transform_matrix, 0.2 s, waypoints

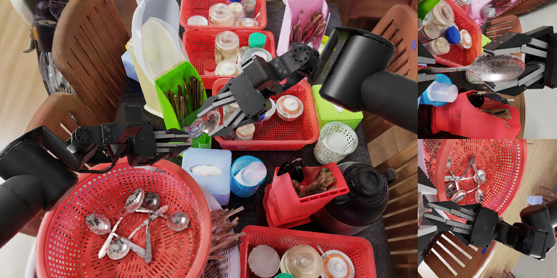R 465 -69 328, -4 83 -55, 94 22 27, 38. L 476 -11 257, -2 -91 -42, -99 8 -13, 13. Camera 142 35 880, 46 -14 -88, -30 -95 0
right matrix: -0.341 0.939 -0.035 0.465 0.507 0.216 0.834 -0.069 0.791 0.267 -0.550 0.328; gripper: 0.038
left matrix: -0.154 -0.988 -0.016 0.476 -0.409 0.078 -0.909 -0.011 0.899 -0.133 -0.416 0.257; gripper: 0.013

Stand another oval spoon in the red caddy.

right matrix: -0.338 0.941 -0.029 0.466 0.510 0.209 0.835 -0.073 0.791 0.267 -0.550 0.335; gripper: 0.027
left matrix: -0.153 -0.988 -0.015 0.474 -0.409 0.077 -0.909 -0.003 0.900 -0.133 -0.416 0.259; gripper: 0.028
